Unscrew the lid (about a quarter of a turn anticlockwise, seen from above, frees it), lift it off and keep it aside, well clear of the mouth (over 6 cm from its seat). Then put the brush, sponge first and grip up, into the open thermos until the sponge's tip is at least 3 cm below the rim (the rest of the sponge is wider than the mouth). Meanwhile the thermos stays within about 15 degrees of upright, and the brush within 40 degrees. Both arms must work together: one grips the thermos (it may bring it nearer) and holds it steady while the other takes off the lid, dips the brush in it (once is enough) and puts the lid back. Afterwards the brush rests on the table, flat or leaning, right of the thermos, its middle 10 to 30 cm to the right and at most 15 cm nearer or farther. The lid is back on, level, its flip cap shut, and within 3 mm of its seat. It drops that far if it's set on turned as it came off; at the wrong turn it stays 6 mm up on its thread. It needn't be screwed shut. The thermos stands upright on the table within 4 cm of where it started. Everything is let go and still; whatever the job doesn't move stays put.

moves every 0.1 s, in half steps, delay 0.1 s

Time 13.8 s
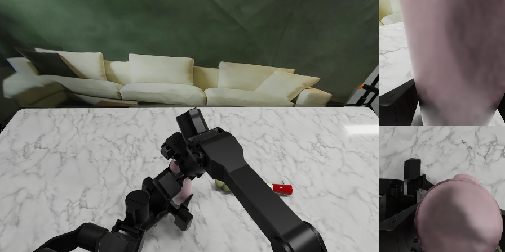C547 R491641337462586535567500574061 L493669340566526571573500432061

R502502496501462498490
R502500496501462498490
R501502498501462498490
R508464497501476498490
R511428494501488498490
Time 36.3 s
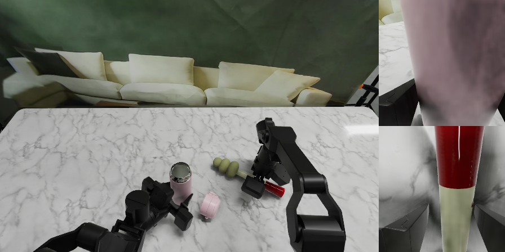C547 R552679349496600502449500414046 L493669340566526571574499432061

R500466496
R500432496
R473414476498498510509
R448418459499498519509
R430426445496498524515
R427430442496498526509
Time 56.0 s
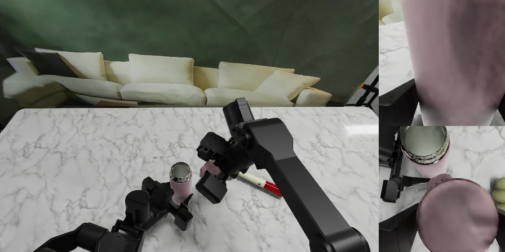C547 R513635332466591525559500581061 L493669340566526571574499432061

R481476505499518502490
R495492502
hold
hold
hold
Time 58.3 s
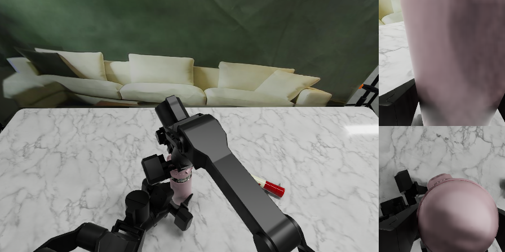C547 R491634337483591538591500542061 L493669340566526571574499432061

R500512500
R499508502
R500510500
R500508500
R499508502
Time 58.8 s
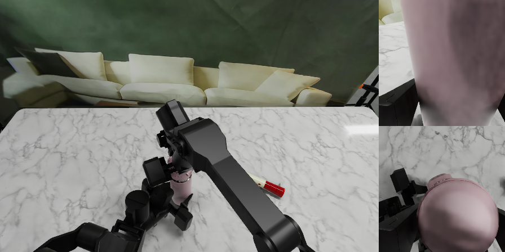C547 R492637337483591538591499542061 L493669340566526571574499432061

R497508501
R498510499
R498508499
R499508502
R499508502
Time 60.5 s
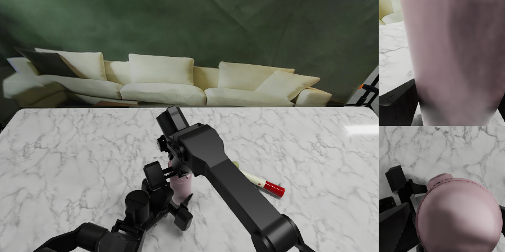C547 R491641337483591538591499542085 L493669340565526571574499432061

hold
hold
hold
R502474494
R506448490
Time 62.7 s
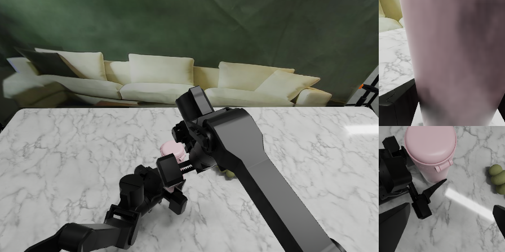C547 R502623330483591539591499542084 L487662349559529575579499438061

L501490503
L498490504
L501490503
L501490503
L502494501
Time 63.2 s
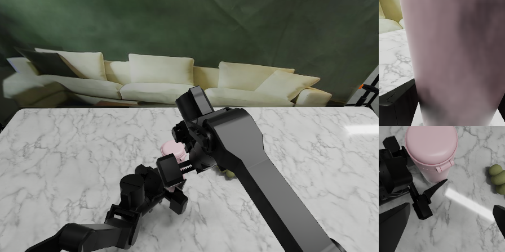C547 R502623330483591539591499542084 L487662349559528576579499438061

L499496502
hold
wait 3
L493516517500498500490
L478552543500490500490
L473560549500488500490
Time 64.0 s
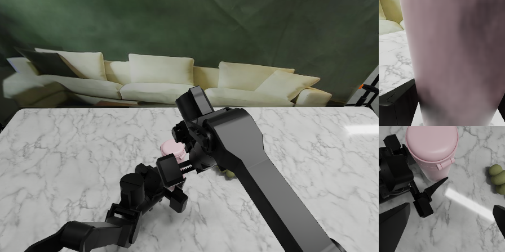C547 R502623330483591539591499542084 L487664351559527576579499439061

L485536526500494500490
L495508507
L501506498
L501506498
L498504499
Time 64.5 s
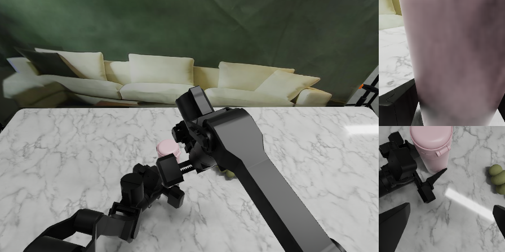C547 R502623330483591539591499542084 L483669356555526579582499443061

L498504499
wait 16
L500502500500500500526
L502500501500500500526
L500502500500498500520
hold
hold
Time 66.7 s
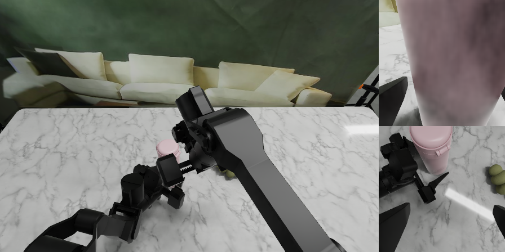C547 R502623330483591539591499542084 L484670356555527579582499443086

hold
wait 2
L483480478
L469462455500496500500
L452450437500492500500
L449444429500492500500
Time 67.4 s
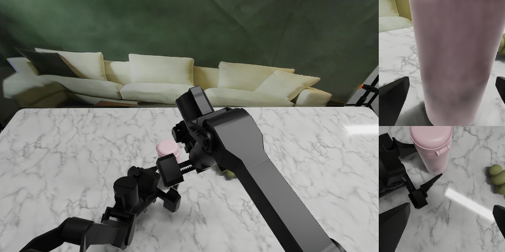C547 R502623330483591539591499542084 L480664350554526580583499444085

L451448434500492500500
L457454441497494501500
L477476467
L492494488
hold
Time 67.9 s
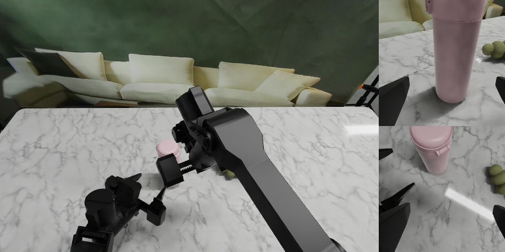C547 R502623330483591539591499542084 L470653338550527582586499449085

hold
hold
hold
hold
hold
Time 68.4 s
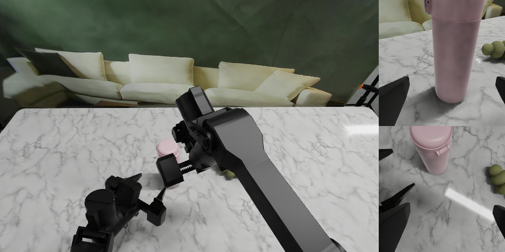C547 R502623330483591539591499542084 L470653337550527582586499449085

hold
hold
hold
hold
hold
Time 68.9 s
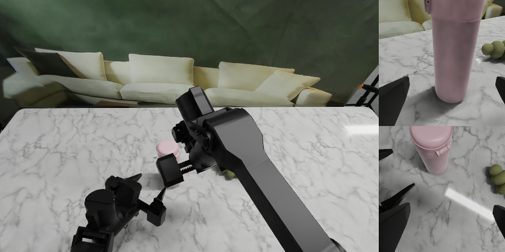C547 R502623330483591539591499542084 L470653337550527582586499449085

hold
hold
hold
hold
hold
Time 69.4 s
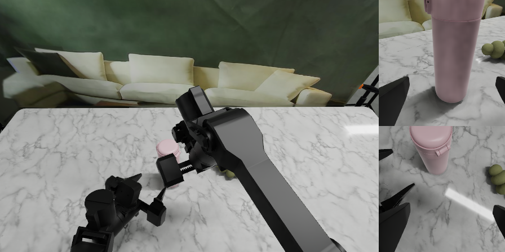C547 R502623330483591539591499542084 L470653337550527582586499449085

done
